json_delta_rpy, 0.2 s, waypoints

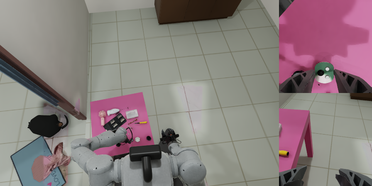R 254 -202 173, 80 11 -59, 14 -99 0, 45. L 223 151 46, -1 -4 -100, 59 80 -4, 25. Camera 23 14 1504, 40 -2 -92, -8 -100 -2

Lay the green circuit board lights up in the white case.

{"right": {"grip": 0.56}, "left": {"position": {"x": -6.8, "y": -29.2, "z": 14.0}, "rotation": {"roll": -8.1, "pitch": 4.1, "yaw": 12.6}, "grip": 0.27}}
